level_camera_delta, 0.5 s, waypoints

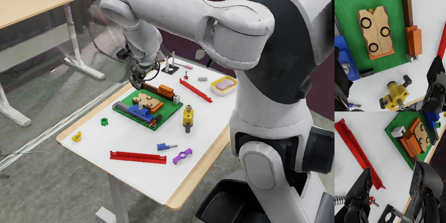R 165 725 1220, -46 62 -63, -74 -66 -11, 55. L -87 716 1080, -6 89 44, 70 -28 66, 108. Camera 883, 0 64 77, 100 0 0

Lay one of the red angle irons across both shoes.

R501524482527494493499 L417461477508509481501
